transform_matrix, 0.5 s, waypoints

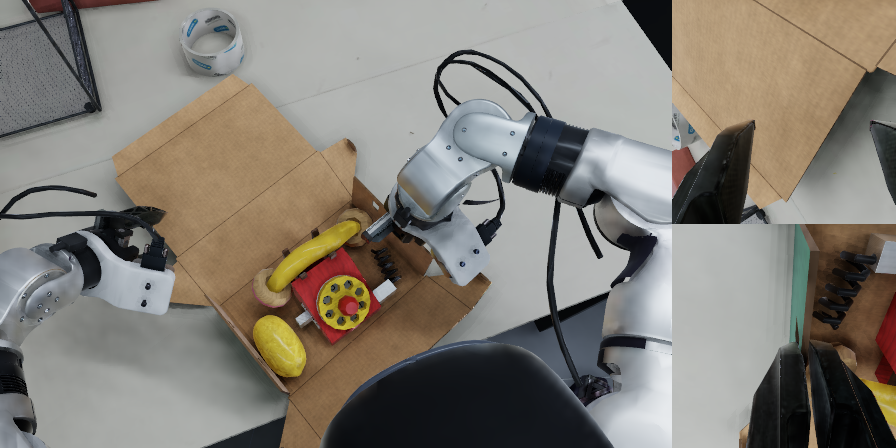R 276 -111 66, 8 4 -100, -34 94 1, 2. L 369 162 76, 38 -55 -75, -51 55 -66, 53. Camera 94 45 674, 34 -13 -93, -36 -93 0
right matrix: -0.937 -0.339 0.078 0.276 -0.337 0.941 0.038 -0.111 -0.086 0.009 -0.996 0.066; gripper: 0.002
left matrix: -0.774 -0.505 0.382 0.369 -0.630 0.552 -0.546 0.162 0.065 -0.663 -0.745 0.076; gripper: 0.053

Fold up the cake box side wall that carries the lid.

right matrix: -0.933 -0.351 0.079 0.276 -0.350 0.937 0.027 -0.113 -0.083 -0.003 -0.997 0.066; gripper: 0.000
left matrix: -0.618 -0.541 0.571 0.383 -0.756 0.208 -0.621 0.167 0.217 -0.815 -0.537 0.056; gripper: 0.054
